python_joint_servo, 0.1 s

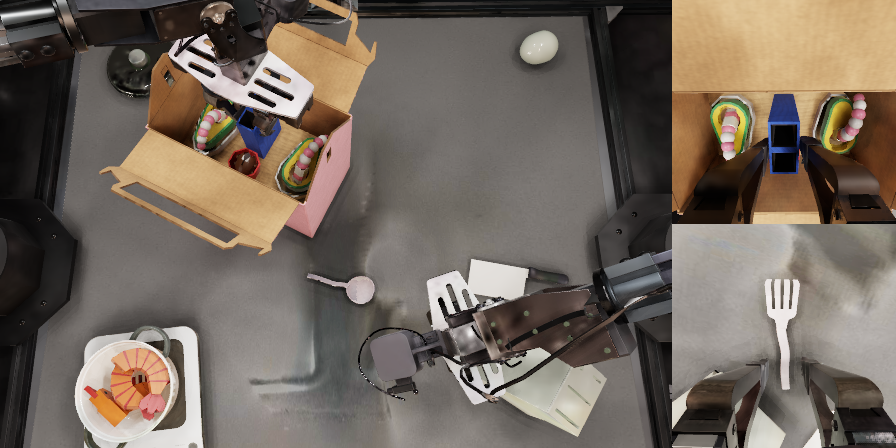R joints 18 10 34 -2 47 1, -94 -154 14, 0 1 -100, 95 32 0, 25. L joints 22 10 1 2 80 -39, 156 96 158, -1 1 -100, -47 -88 0, 24. Camera -107 -8 698, 24 1 -97, -1 -100 -1
right.servo_j([0.307, 0.173, 0.590, -0.037, 0.817, 0.011])
right.gripper.move(0.025)
left.servo_j([0.380, 0.175, 0.024, 0.033, 1.404, -0.682])
left.gripper.move(0.024)

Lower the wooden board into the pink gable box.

right.servo_j([0.303, 0.176, 0.602, -0.044, 0.818, 0.016])
right.gripper.move(0.024)
left.servo_j([0.380, 0.193, 0.079, 0.033, 1.330, -0.686])
left.gripper.move(0.000)
